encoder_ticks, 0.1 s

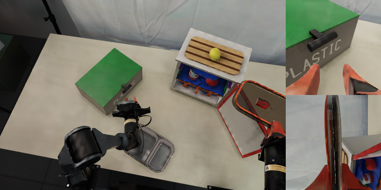R joints 8 31 -43 -20 32 110, 219 -327 375, 96 -17 -22, -22 3 -98, 14. L joints -55 104 -36 -80 -59 24, 340 150 116, 90 20 -38, 25 -96 8, 29. Camera -19 33 970, 42 7 -90, 17 -99 0
2138,2403,1556,1820,2410,3299,14,1418,3233,1635,1141,1378,2316,29

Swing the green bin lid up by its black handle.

2138,2403,1556,1820,2410,3299,0,1410,3247,1622,1092,1351,2349,30
